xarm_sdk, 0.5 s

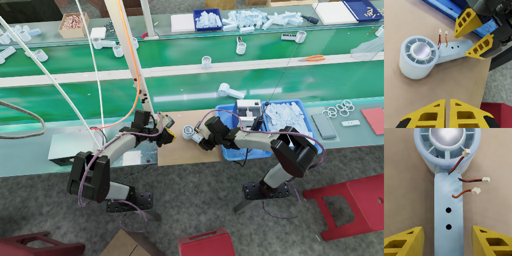R 257 -47 56, 38 46 -80, 78 -63 1, 37. L 257 93 120, 14 -80 -58, -85 -40 35, 0. Camera -171 28 962, 48 -3 -88, -8 -100 -2
right.set_servo_cartesian([257.0, -47.4, 55.7, 179.6, -36.5, 51.2])
right.set_gripper_position(340)
left.set_servo_cartesian([257.1, 93.4, 119.8, 148.7, -47.1, -40.7])
left.set_gripper_position(0)

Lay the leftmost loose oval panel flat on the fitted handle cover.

right.set_servo_cartesian([185.6, -94.9, 149.0, 182.8, -33.1, 43.9])
right.set_gripper_position(299)
left.set_servo_cartesian([257.1, 93.4, 119.7, 148.6, -47.1, -40.7])
